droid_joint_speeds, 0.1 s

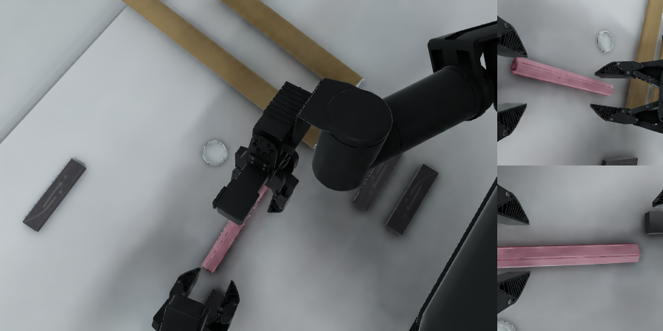R joints -26 -33 63 -121 45 62 85, 309 -54 41, -5 20 -98, 99 15 -2, 55. L joints 24 52 -16 -133 8 32 -35, 263 104 64, 25 -68 -69, -94 -34 0, 54. Camera 194 96 844, 19 -22 -96, -76 -66 0

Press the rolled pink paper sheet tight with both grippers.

[-0.09, -0.17, -0.01, -0.27, 0.05, 0.11, 0.22, 0.48, 0.65, 0.23, 0.49, -0.07, 0.12, -0.36, 0.09, 0.48]
